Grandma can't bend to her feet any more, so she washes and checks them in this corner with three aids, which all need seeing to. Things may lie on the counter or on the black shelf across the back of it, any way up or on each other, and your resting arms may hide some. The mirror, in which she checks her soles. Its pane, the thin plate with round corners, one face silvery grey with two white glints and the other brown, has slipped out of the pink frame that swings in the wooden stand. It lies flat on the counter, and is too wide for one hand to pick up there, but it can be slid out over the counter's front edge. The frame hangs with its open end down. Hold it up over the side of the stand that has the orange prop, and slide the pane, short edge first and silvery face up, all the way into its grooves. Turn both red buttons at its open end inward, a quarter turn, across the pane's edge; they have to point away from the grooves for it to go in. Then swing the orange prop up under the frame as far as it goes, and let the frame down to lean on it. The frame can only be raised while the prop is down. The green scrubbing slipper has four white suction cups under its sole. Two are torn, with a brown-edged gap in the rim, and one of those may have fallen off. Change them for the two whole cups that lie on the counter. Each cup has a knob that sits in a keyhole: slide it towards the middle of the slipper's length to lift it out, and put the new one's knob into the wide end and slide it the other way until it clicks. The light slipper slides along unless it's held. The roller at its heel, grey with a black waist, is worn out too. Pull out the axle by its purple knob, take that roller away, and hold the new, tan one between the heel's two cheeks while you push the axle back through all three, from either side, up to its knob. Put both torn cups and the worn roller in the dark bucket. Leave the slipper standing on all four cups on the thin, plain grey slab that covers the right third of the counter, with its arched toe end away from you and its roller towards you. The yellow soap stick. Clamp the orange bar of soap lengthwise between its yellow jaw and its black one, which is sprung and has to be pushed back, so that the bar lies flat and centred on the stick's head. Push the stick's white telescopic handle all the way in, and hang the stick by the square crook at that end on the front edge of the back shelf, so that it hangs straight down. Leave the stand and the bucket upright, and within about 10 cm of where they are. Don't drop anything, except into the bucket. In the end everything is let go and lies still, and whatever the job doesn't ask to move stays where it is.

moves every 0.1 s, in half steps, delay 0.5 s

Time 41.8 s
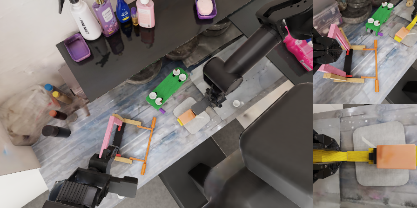C578 R568730306510599507443500582024e601610338 L459678246509591541483542411000e464587143

R500478500
R500454502
R497436504
R487430516502488500490
R478432528502474502490
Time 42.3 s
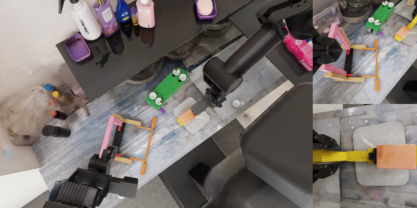C578 R568730305510599507442500582024e601609338 L459678246508591541482542411000e464587142

R475430534502468502490e477408514
R481430533502468500490e478400510
R480430539504466501490
R480432537502468500490
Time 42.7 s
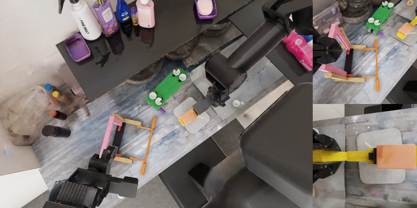C578 R568720305511599506441501581024e602604339 L459678246508591541482542411000e464587142

R489458522502482500490
R497484514504494501490
hold
hold
